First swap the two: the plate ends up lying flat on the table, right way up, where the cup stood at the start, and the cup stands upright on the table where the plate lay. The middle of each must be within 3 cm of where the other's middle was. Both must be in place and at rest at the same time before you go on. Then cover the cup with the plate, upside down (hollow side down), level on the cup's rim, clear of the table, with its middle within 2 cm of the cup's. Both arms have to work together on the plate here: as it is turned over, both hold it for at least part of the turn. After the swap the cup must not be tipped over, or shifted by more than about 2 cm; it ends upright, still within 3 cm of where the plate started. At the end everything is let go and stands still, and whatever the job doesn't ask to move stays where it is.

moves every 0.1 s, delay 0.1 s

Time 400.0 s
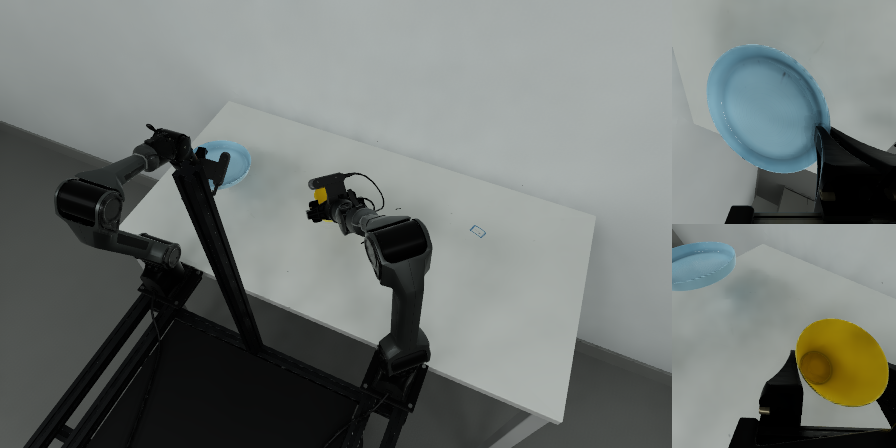C554 R492744443474565571594501533069 L412739452505596529482529406003

R468506510498494499490 L501487509505501499498
R461506513498493499490 L503487509506501499498
R471504508499494499490 L503487509506501498498
R471506506499494499490 L503488509505501498498
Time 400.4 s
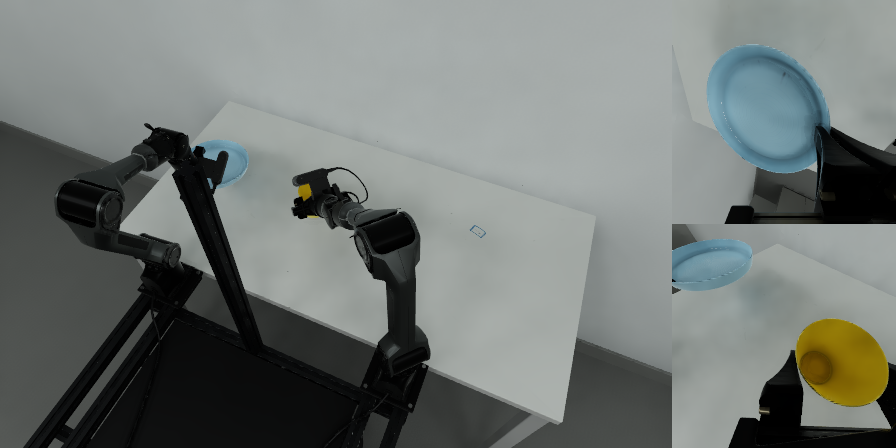C554 R482745447469566569592501539069 L411738452505596529483529406003

R466507506498494500490 L502490508505501499498
R460508508498493499490 L502494505503501499498
R470506504498495499490 L502497503
R471507502499495499490 L501498502
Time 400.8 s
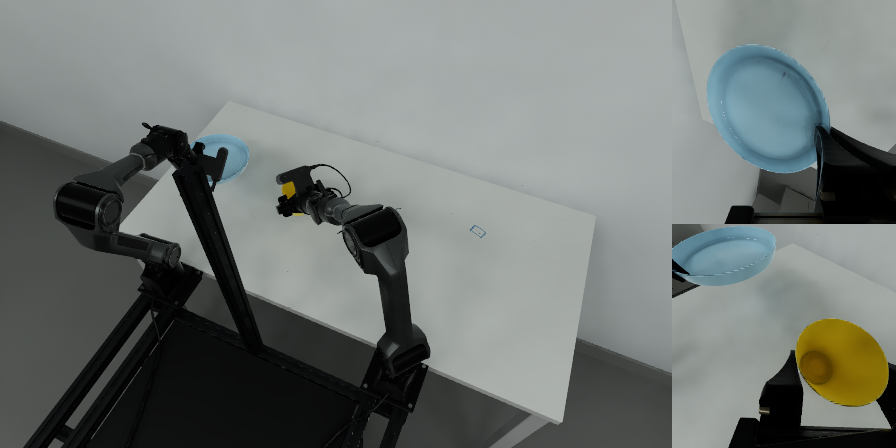C554 R471747450465566567589502545069 L412736454506595532482533407003

R470508501499494499490 L501499502
R469509502499495499490
R474508501499495499490
R480509500499496499490
